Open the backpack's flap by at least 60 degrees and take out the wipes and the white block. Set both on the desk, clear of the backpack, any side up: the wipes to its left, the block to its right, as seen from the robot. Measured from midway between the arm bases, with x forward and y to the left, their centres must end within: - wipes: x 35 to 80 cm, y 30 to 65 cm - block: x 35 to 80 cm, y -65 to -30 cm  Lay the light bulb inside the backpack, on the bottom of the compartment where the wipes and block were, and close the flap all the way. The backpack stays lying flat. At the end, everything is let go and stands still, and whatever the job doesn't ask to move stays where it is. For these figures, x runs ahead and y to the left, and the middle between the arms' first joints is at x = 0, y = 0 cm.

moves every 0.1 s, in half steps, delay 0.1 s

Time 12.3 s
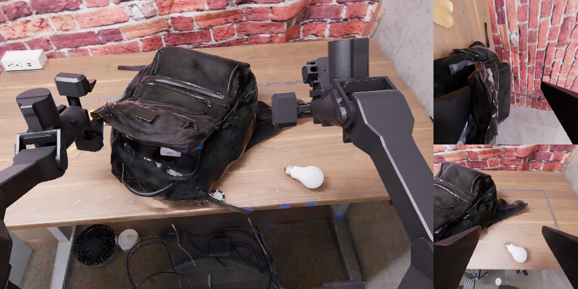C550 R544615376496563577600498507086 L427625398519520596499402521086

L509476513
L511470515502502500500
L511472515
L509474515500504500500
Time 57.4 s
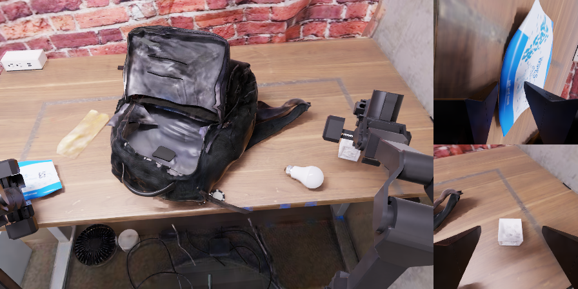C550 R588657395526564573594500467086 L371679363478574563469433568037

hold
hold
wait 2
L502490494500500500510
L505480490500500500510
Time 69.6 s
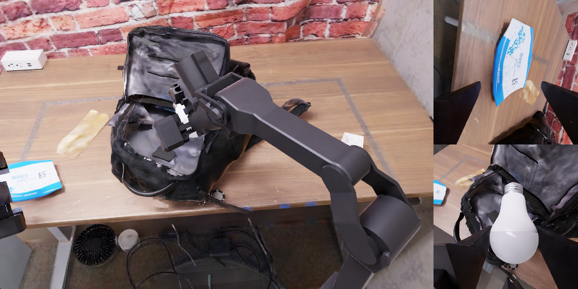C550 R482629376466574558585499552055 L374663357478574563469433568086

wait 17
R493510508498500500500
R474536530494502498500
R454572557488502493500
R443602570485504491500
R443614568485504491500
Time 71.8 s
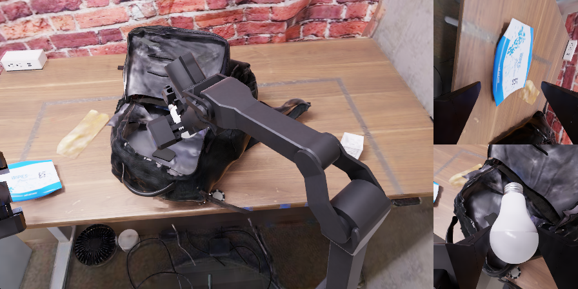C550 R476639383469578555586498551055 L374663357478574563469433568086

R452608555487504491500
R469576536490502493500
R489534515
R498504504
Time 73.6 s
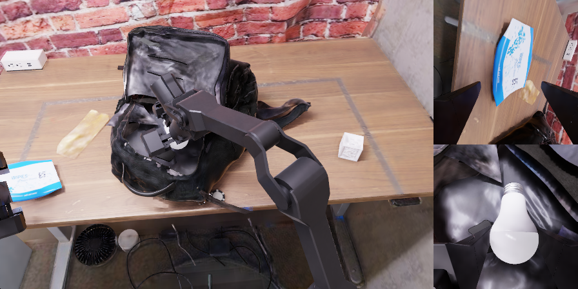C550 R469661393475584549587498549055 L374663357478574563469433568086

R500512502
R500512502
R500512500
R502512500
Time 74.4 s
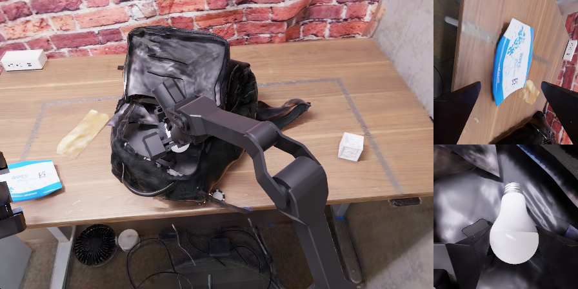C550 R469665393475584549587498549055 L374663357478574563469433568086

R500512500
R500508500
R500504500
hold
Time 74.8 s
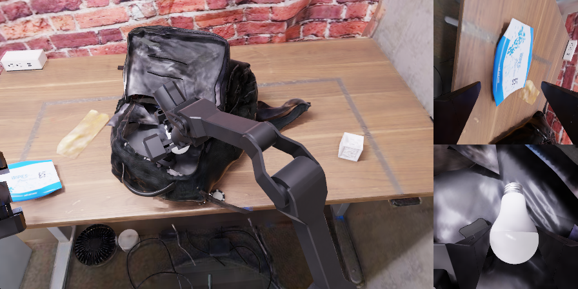C550 R469666393475584549587498549055 L374663357478574563469433568086

hold
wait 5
R502500500500500500521
R502500500500500500521
R500500500500500500512
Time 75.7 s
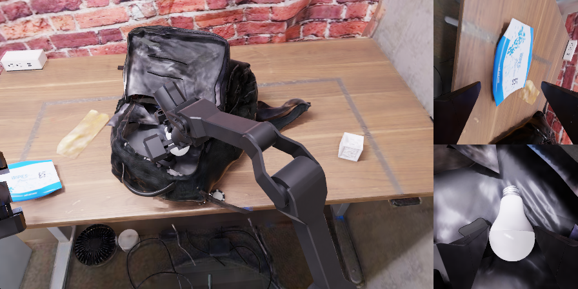C550 R470667393475584549587498549063 L374663357478574563469433568086

hold
hold
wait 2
R502488496
R505478490
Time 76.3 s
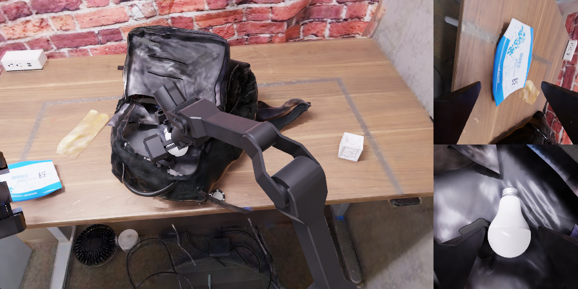C550 R470666393474584549587498549075 L374663357478574563469433568086

R507472488
R507472488
R507472490
R507474488
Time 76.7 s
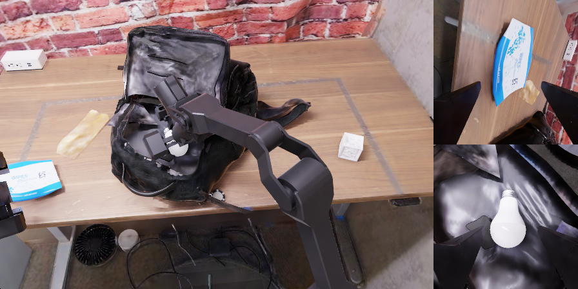C550 R471661391474584549587498549075 L374663357478574563469433568086

R505472488
R503482492
R505482492
R507478490
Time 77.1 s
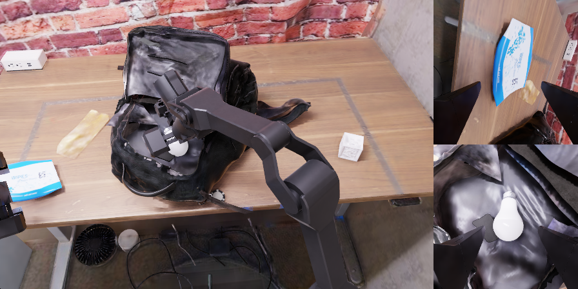C550 R472656390474584548587498549075 L374663357478574563469433568086

R509474489
R507474488
R507474486
R507474488
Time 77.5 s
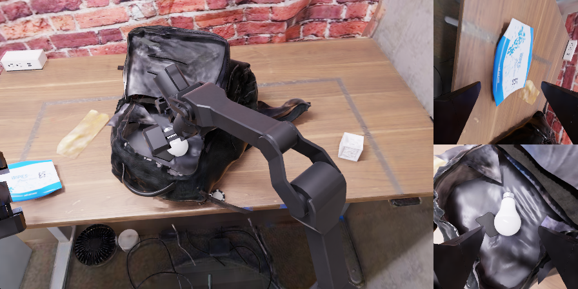C550 R473651387474584549587498549075 L374663357478574563469433568086

R509474487
R505482492
R505484492500500502460
R507480490500500500460
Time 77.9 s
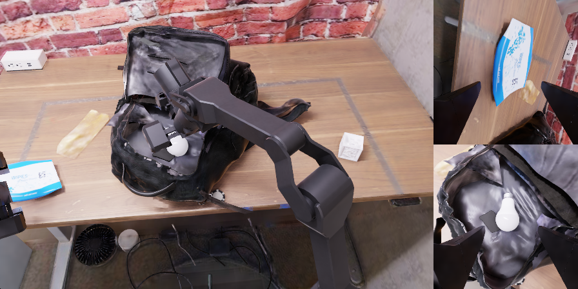C550 R474647385474583549587498549067 L374663357478574563469433568086

R507476486500500500460
R509474487500500500462
R507474486500500500484
R509474487
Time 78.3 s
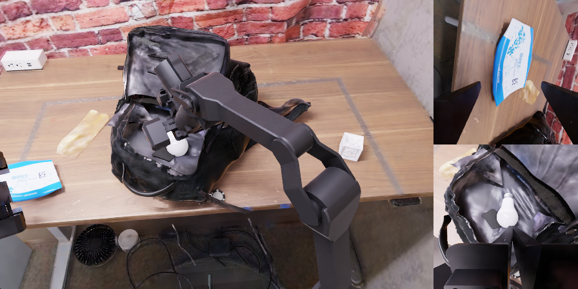C550 R476642383474584549587498549000 L374663357478574563469433568086

R509474487
R507484490
R502494496
hold
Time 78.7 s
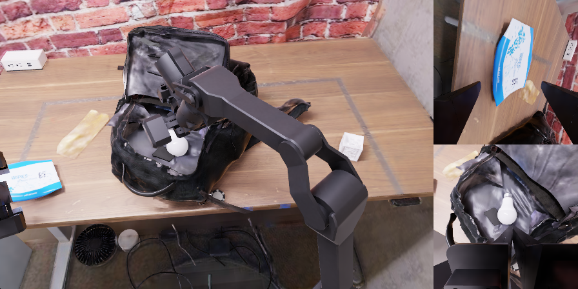C550 R477638381474583549587498549000 L374663357478574563469433568086

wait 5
R500500504500502502500
R503498510499508510500
R509496521499516518500
R514496527498524526500
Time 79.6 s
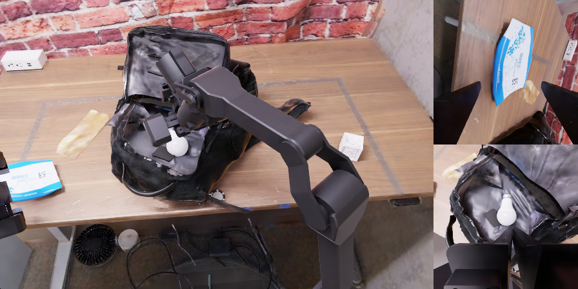C550 R477638382473583550589501546000 L374663357478574563469433568086

R520492535500532536500
R527490542497536544500
R533488546497540548500
R539484547496542552500
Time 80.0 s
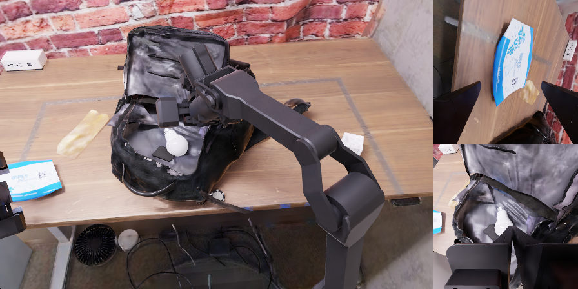C550 R481636390465575556594525524000 L374663357478574563469433568086

R543480545498540556500
R551478542498540560500
R558476538498538562500
R560472532498536562500
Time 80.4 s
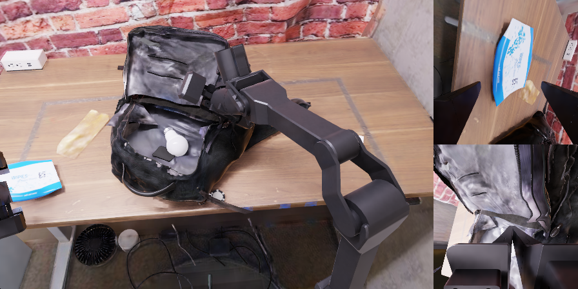C550 R490632399457560567580560497000 L374663357478574563469433568086

R562474524498532560500
R563472518498528558500
R561472512498522554500
R558474506501518550500
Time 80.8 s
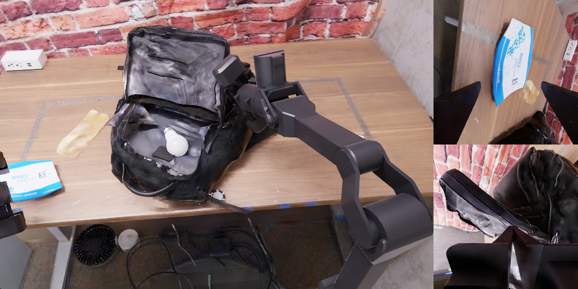C550 R502625405452542577547586482000 L374663357478574563469433568086

R552478500501514544500
R544480495501512538500
R536484495502508530500
R524488496500506522500
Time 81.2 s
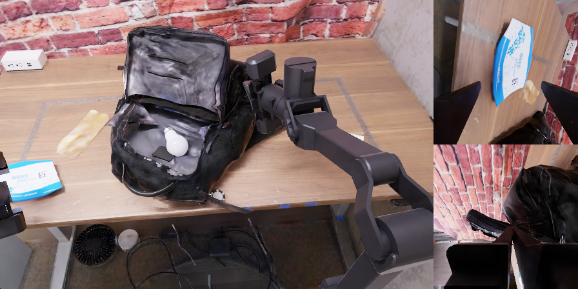C550 R512620405451527583517596479000 L374663357478574563469433568086

R514492497501502512500
R506498498
hold
hold
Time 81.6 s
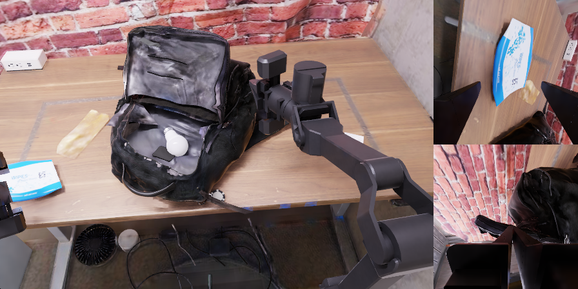C550 R515619405450522584509597479000 L374663357478574563469433568086

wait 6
L507486519504504502500
L529448566518516505500
L570392625535530510500
L619342663549544511500
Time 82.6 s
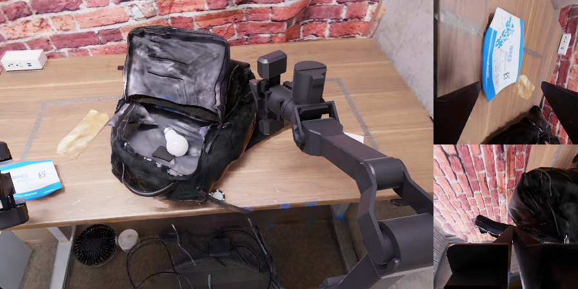C550 R515619405450522584509597479000 L377656365480569570476427564086

L667312664558552508500
L699298638560554502500
L706310596554552496500
L677342554544544495500
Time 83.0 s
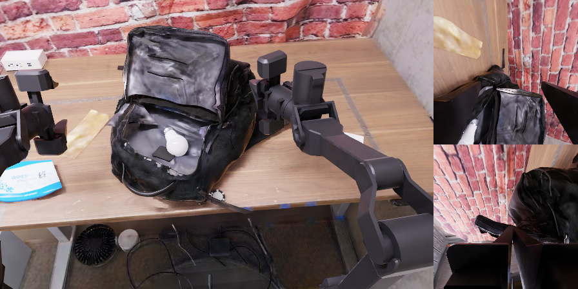C550 R515619405450522584509597479000 L405625393503540592496408540086

L615400522528528496500
L546460507510512497500
L508492501
hold
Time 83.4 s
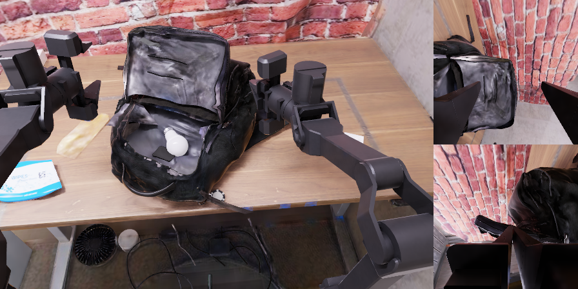C550 R515619405450522584509597479000 L430603401524519595499402520086

hold
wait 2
R493502510 L501502508
R487504519 L505502516
R484504525 L505504520
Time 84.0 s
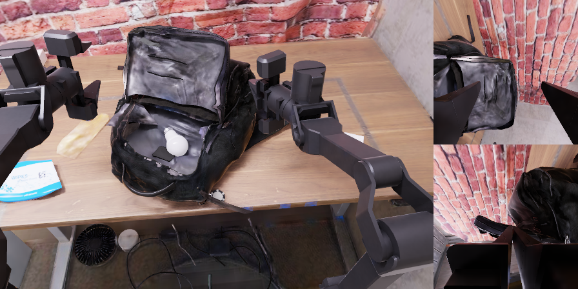C550 R514619406450522584509597479000 L430604402524519595499402520086

R486502525 L505504518
R486504525 L503504518
R484506525 L505504520
R484506527 L505504520
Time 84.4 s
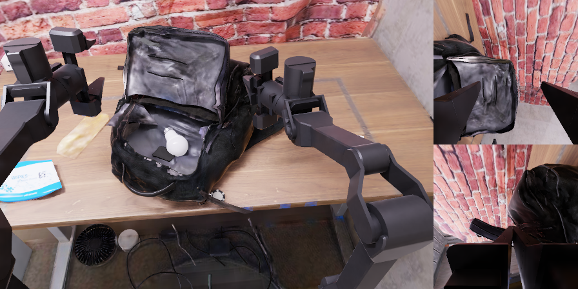C550 R511620411450523583510597480000 L431605406524520595499402520086

R487502521 L503504516
R489504521 L503506516
R486502523 L505504518
R486504527 L505504520
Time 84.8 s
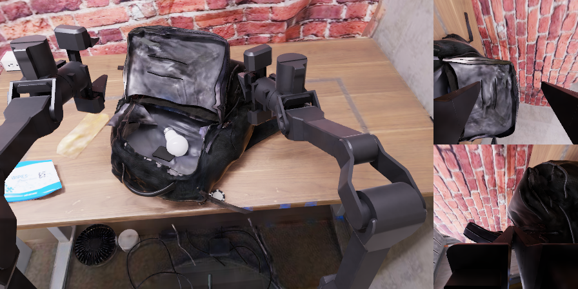C550 R508622415450523583510597480000 L432605409524520595499402520086

R484504527 L503502520
R486504525 L503504520
R486504525 L503504518
R486504525 L505504518
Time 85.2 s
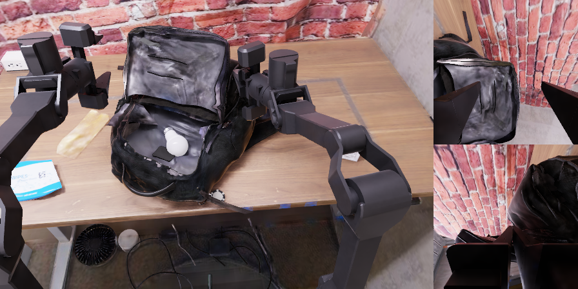C550 R505623420450523583510597480000 L433606413524520595499402521086

R489504521 L505504516
R486496503 L501502508
R487486487500498500500
R485484479
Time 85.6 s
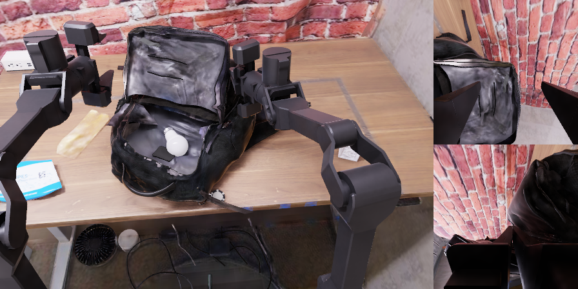C550 R502623423450523583510597479000 L434607415525520595499402521086

R485486479500496500500
R483484479
R487490485500496500500
R487492481500494502500
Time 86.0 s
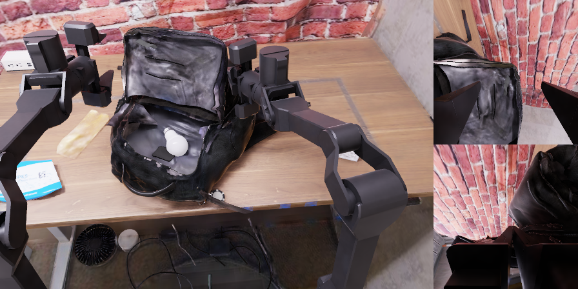C550 R500621419449523583511597479000 L434607415524520595499402521086

R488490475
R488490471500496500500
R488492471500496500500
R490492471500494500500
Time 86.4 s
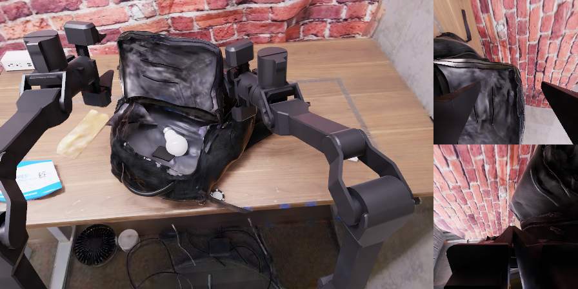C550 R498619414446523581511597480000 L434607415524520595499402521086

R488494471
R488492471500496500500
R492494477
R497496490
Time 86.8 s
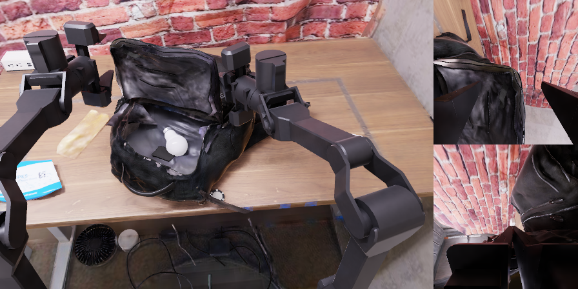C550 R495617409443523579511597480000 L434607415524520595499402521086

hold
R509498491500500500519
R513494481500500500519
R518494475500498500516
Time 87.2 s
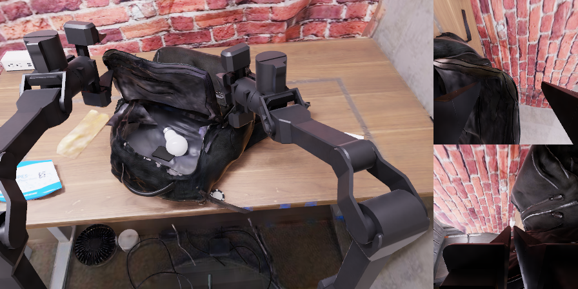C550 R495617407443523579512597480003 L434607415524520595499402521086

R518494475
R518496477
R516496475
R515494479
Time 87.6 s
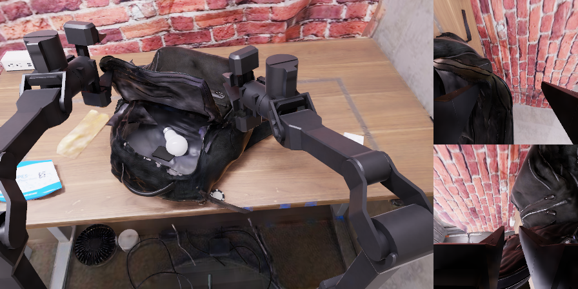C550 R499616402443523579512597480020 L434607415524520595499402521086

R515496481500500500518 L497506492
R515494479500500500518 L495514482500498500500
R516496477500500500508 L492518475
R515496479 L492518475
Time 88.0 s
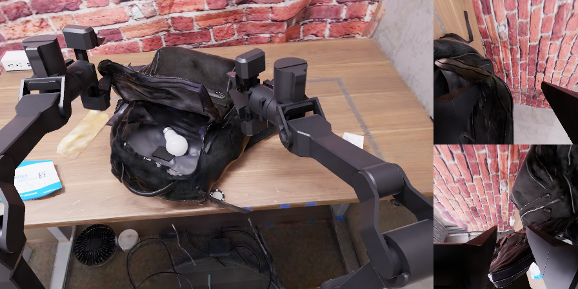C550 R502614398443523579512597480039 L433609413524520595499402521086

R517496481 L494516476
R515494479 L492518475500498500500
R517494479 L492516475
R513494483 L495514482
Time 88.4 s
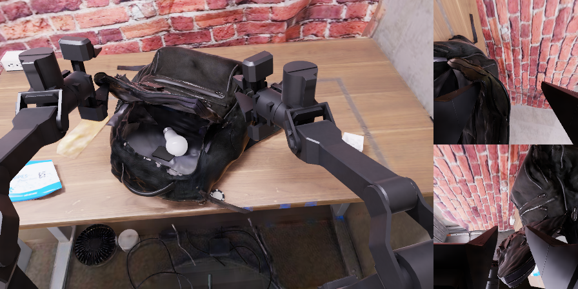C550 R506613394443522579511597480038 L431612408522520595499402521086

R513496483500500500540 L495514484
R513498481500500500540 L493520483502498500500
R515496479500500500534 L491522481
R515496479500500500513 L491522481
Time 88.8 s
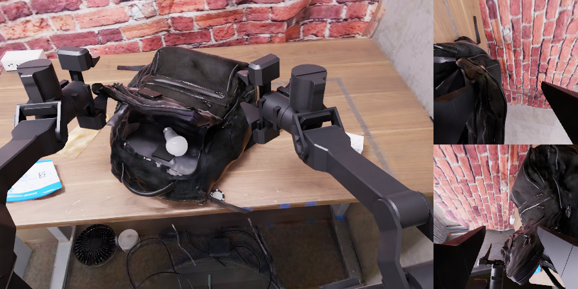C550 R508612390443522579511597481078 L430616405522519596499402520086

R516494477 L491522481500498500500
R516496477 L493522481
R515494479 L491522481
R513496483 L495518486500498500500
